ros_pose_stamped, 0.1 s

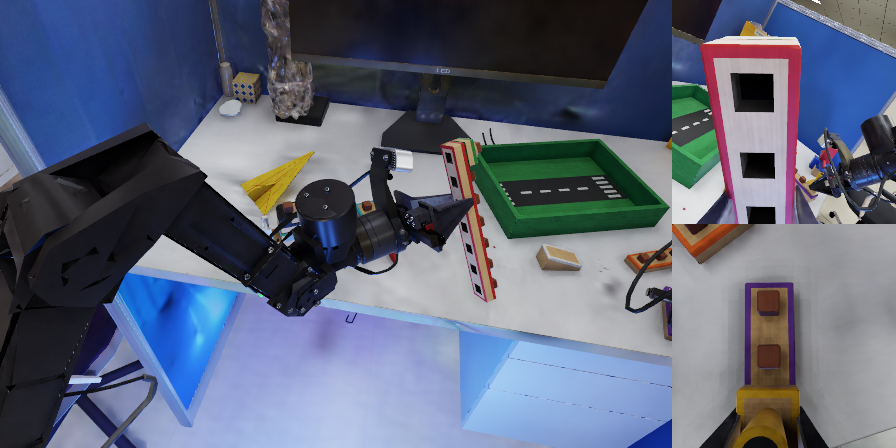R 257 -503 37, 45 -24 -86, -46 -89 1, 31. L 343 -159 179, 36 -92 16, -84 -25 49, 31. Camera -57 8 536, 71 -2 -71, 0 -100 3
right_pose: {position: {x: 0.2572, y: -0.5032, z: 0.0374}, orientation: {x: 0.937, y: -0.228, z: 0.256, w: 0.068}}
right_gripper: {position: 0.0307}
left_pose: {position: {x: 0.3426, y: -0.1592, z: 0.1792}, orientation: {x: 0.611, y: -0.214, z: 0.500, w: 0.575}}
left_gripper: {position: 0.0313}

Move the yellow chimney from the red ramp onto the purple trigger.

right_pose: {position: {x: 0.2528, y: -0.5000, z: 0.0286}, orientation: {x: 0.940, y: -0.229, z: 0.245, w: 0.064}}
right_gripper: {position: 0.0000}
left_pose: {position: {x: 0.3427, y: -0.1594, z: 0.1792}, orientation: {x: 0.611, y: -0.214, z: 0.500, w: 0.575}}
left_gripper: {position: 0.0000}
